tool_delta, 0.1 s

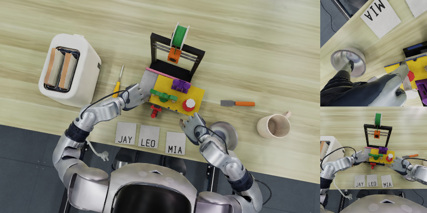R 130 698 43, 23 97 3, -67 14 73, 79, tips 4 49 137, 8 147 129, -11 81 86, -26 81 86, -39 85 77. L -88 740 161, -20 94 26, 93 11 34, 91, tips -8 43 135, -11 156 125, 12 82 88, 27 82 88, 40 86 80. Camera 819, 2 98 17, 100 -2 0

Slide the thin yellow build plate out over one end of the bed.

R483479503504506510512t501497500i501503498 L499498498500499501501
